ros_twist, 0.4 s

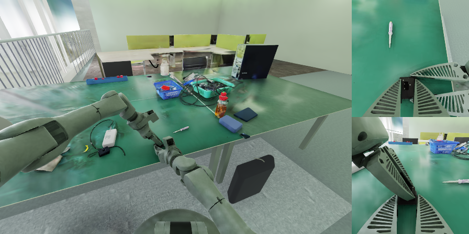R 488 114 16, 81 41 -42, 45 -89 0, 47. L 509 123 31, 22 -44 -87, -90 -44 0, 29. Base. Camera -117 25 608, 84 0 -54, 0 -100 1

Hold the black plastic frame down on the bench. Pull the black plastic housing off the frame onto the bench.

right_twist: {linear: {x: -0.002, y: 0.003, z: 0.000}, angular: {x: 0.00, y: 0.00, z: 0.00}}
right_gripper: {position: 0.040}
left_twist: {linear: {x: -0.003, y: -0.002, z: 0.028}, angular: {x: 0.00, y: 0.00, z: -0.01}}
left_gripper: {position: 0.021}
cmd_vel: {linear: {x: 0.000, y: 0.000}, angular: {z: 0.000}}
